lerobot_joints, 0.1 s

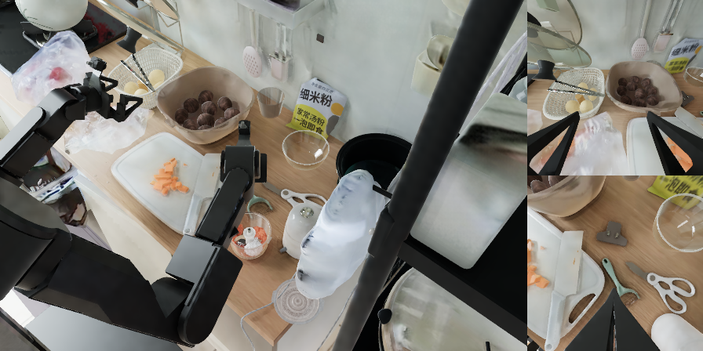R joints -25 16 19 -86 -27 23 77, 493 -139 95, 38 30 -88, 65 -76 2, 0. L joints -2 -6 2 112 5 0 -43, 444 236 166, 93 1 -38, 1 -100 -1, 99. Camera 13 -628 940, 47 42 -78, 67 -74 0
{"right_j1.pos": -25.1, "right_j2.pos": 15.8, "right_j3.pos": 18.6, "right_j4.pos": -85.8, "right_j5.pos": -27.4, "right_j6.pos": 22.7, "right_j7.pos": 76.9, "right_grip.pos": 0, "left_j1.pos": -1.7, "left_j2.pos": -5.6, "left_j3.pos": 2.2, "left_j4.pos": 112.5, "left_j5.pos": 5.2, "left_j6.pos": 0.3, "left_j7.pos": -43.2, "left_grip.pos": 99}

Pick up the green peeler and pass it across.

{"right_j1.pos": -27.6, "right_j2.pos": 15.6, "right_j3.pos": 20.1, "right_j4.pos": -82.1, "right_j5.pos": -29.1, "right_j6.pos": 25.0, "right_j7.pos": 78.8, "right_grip.pos": 0, "left_j1.pos": -1.7, "left_j2.pos": -5.6, "left_j3.pos": 2.2, "left_j4.pos": 112.5, "left_j5.pos": 5.2, "left_j6.pos": 0.3, "left_j7.pos": -43.2, "left_grip.pos": 99}
